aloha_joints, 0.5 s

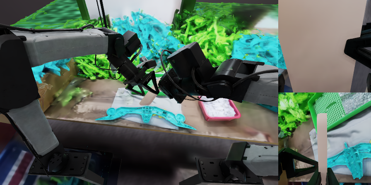R joints 52 68 53 -32 13 80, 236 -67 194, 59 39 -71, -32 -69 -65, 9. L joints -38 104 86 -58 45 -5, 227 -16 176, -30 -66 -69, -49 -51 71, 97. Camera -96 2 553, 64 3 -76, 4 -100 -1
[-0.659, 1.812, 1.496, -1.020, 0.786, -0.085, 0.99, 0.909, 1.183, 0.931, -0.561, 0.227, 1.401, 0.09]

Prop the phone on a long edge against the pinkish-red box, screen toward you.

[-0.549, 1.619, 1.451, -1.189, 0.677, -0.062, 1.00, 0.848, 1.124, 0.983, -0.769, 0.213, 1.487, 0.00]
